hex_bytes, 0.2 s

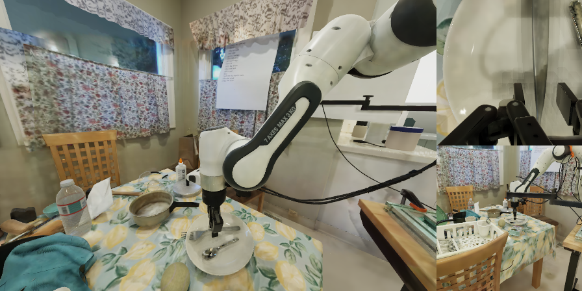R -1 399 379, 2 100 -2, 25 -2 -97, 36. Camera 434, 1 26 96, 100 -4 0

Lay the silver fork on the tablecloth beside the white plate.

8027FE81D80080080098A
